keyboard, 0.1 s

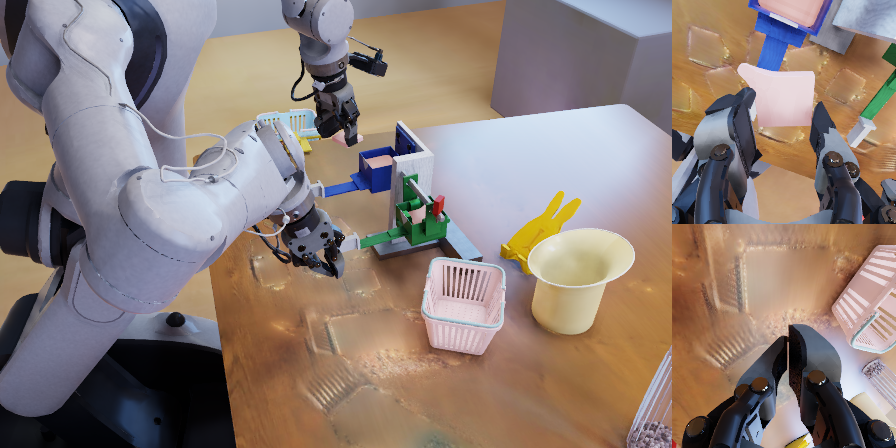R -4 688 822, 38 92 12, 86 -40 32, 0. L 16 589 1094, 18 97 16, 67 -1 -74, 38. Camera 822, 0 59 81, 100 0 0

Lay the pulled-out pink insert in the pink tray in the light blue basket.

R> a5 f8 w11 L> a5 r3 w15 q2 x12
